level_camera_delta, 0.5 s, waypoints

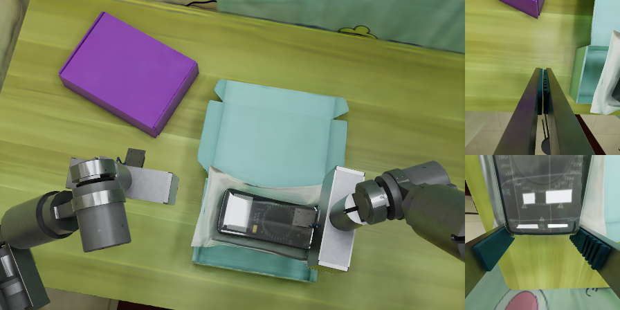R 144 947 117, -6 100 1, 22 0 97, 73. L -153 921 184, 2 99 13, 99 0 -15, 1. Camera 1064, 0 97 25, 100 0 0

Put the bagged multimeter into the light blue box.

R491534491500499500461 L503501498499501500501
